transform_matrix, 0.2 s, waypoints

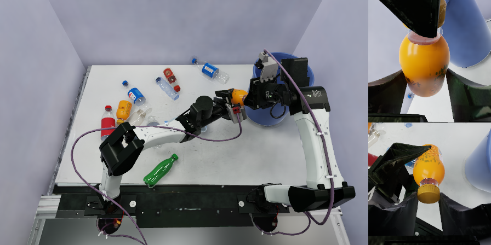R 293 -223 315, 63 41 -66, 41 -90 -16, 35. L 352 -186 256, 51 -86 2, -57 -35 -74, 63. Camera -174 15 951, 51 0 -86, -1 -100 0
right matrix: 0.661 0.412 0.626 0.293 0.171 -0.896 0.409 -0.223 0.730 -0.163 -0.664 0.315; gripper: 0.035
left matrix: -0.644 -0.567 0.514 0.352 -0.374 -0.353 -0.858 -0.186 0.667 -0.745 0.016 0.256; gripper: 0.063

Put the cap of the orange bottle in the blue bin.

right matrix: 0.531 0.565 0.631 0.275 0.385 -0.824 0.415 -0.235 0.755 0.023 -0.656 0.337; gripper: 0.000
left matrix: -0.644 -0.567 0.513 0.352 -0.373 -0.352 -0.858 -0.187 0.667 -0.745 0.016 0.256; gripper: 0.023
